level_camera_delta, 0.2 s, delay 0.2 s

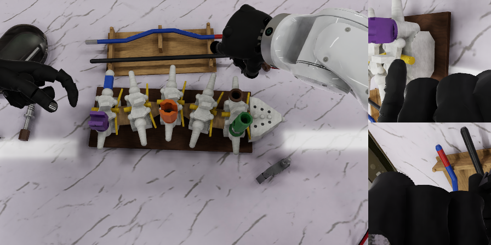R 100 595 358, 1 100 -2, 54 -2 -84, 38, tips -23 -114 211, -12 -162 204, -24 -125 103, -9 -127 94, 10 -120 89. L -241 588 255, 80 10 -59, 27 82 50, 43, tips -15 132 200, -7 180 194, -15 136 94, 0 135 82, 16 127 79. Camera 700, -2 93 36, 100 2 0

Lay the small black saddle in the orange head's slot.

R411466440499440501485t500500500i500500500 L500500500500500500502t500500500i500500500
